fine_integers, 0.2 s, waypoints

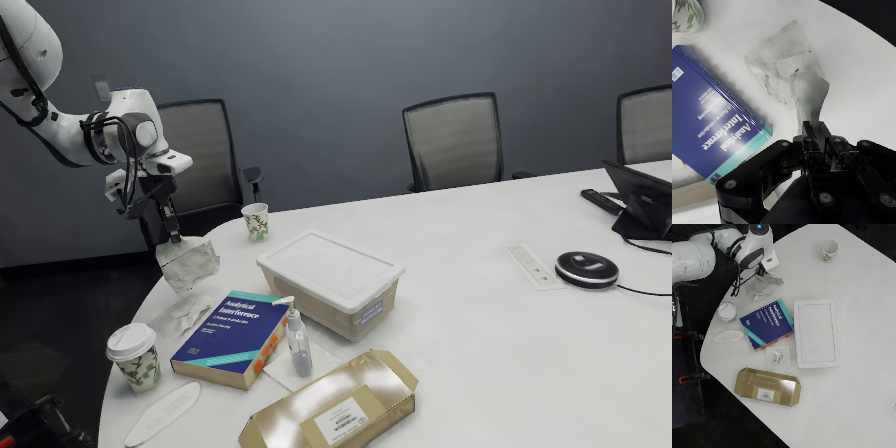R 601 293 211, -2 0 -100, 50 87 -1, 9. Camera 124 -536 636, 72 52 -45, 54 -84 -10
60084,29343,21073,-8070,-30209,62,893

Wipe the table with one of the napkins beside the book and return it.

60406,29507,20883,-8091,-30245,39,0
